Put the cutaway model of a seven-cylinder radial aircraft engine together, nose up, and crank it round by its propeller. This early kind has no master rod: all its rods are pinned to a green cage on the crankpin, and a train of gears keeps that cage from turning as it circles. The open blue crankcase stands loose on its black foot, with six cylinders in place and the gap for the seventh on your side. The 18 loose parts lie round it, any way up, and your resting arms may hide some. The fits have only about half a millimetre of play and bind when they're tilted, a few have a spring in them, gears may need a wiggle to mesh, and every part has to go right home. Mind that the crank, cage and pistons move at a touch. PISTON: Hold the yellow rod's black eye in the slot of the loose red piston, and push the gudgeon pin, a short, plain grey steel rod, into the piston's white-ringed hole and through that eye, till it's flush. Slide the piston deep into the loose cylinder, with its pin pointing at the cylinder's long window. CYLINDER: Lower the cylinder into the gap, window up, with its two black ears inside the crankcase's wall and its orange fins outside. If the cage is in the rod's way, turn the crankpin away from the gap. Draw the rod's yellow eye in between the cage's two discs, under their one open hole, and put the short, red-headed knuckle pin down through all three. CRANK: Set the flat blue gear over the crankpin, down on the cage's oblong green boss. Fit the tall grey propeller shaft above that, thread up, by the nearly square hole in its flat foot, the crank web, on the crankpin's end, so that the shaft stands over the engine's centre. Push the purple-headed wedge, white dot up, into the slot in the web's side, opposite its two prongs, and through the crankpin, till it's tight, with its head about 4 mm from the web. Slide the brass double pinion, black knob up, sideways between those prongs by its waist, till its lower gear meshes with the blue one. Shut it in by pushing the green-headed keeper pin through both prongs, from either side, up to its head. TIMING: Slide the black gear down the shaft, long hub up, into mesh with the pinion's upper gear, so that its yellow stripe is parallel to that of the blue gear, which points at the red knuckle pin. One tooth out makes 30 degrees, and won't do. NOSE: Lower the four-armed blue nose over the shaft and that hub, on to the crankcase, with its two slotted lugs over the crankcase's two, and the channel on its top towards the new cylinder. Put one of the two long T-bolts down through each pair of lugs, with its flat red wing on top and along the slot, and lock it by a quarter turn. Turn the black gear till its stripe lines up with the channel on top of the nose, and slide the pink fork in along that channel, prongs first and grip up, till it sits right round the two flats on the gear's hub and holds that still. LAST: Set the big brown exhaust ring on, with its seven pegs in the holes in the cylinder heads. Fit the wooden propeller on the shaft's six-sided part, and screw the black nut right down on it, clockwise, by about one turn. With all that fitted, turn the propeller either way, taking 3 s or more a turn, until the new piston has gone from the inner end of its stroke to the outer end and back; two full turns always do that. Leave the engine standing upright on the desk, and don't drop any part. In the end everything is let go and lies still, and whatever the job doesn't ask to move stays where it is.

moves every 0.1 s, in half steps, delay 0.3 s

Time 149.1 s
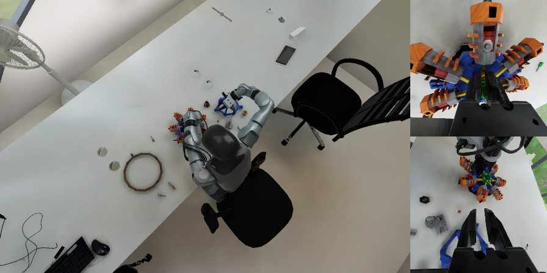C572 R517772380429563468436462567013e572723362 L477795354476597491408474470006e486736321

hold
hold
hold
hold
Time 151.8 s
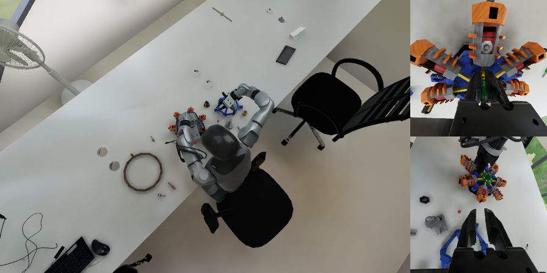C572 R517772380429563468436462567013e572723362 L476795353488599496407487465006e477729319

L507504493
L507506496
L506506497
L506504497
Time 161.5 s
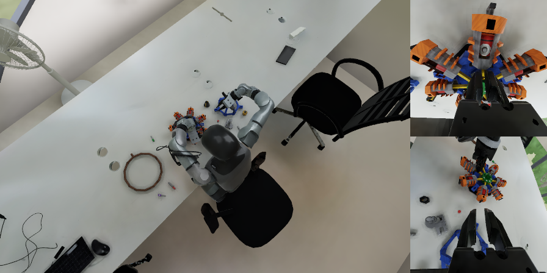C572 R517772380429563468436462567013e572723362 L476795352494599509408498460005e469722314

hold
hold
L501502499
L503502500497500497496
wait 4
L499500501501500499496
L497500503503502497496
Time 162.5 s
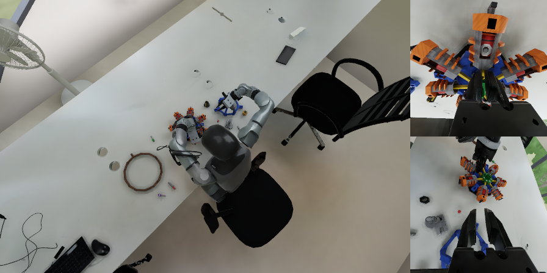C572 R517772380429563468436462567013e572723362 L477795352495600508408499461005e469722314

L497500506
L496500507503502497496
L495500509
L495498511501502499496
L495498514
L493498516503502503496
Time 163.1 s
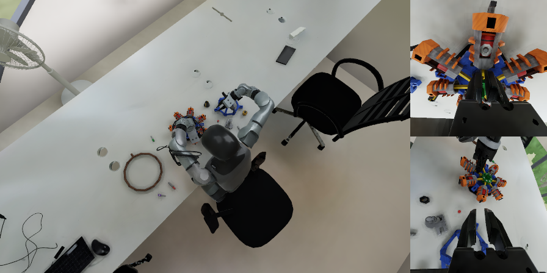C572 R517772380429563468436462567013e572723362 L477795352498600508408502461005e469723314

L491498519
L489498523506500503496
L500500500500500500496
L500500500500500500496
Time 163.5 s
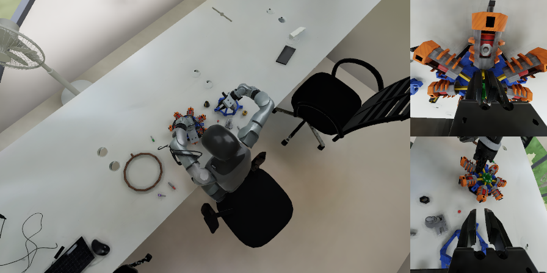C572 R517772380429563468436462567013e572723362 L477796352499600506407501464005e470724315

L500498500
hold
hold
hold
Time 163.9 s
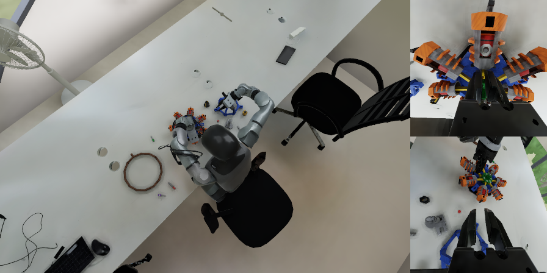C572 R517772380429563468436462567013e572723362 L477796353499600506407502464005e470724315

L497496500506502503496
L496492499510502504496
L499494499510502504496
L500494500506504503496
L500496503
L499496501
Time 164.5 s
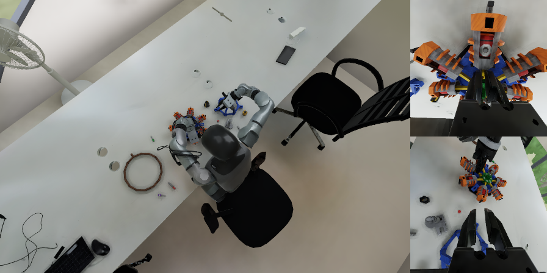C572 R517772380429563468436462567013e572723362 L477796352499600509407502464005e469723314

L499496501
L499496501
hold
hold
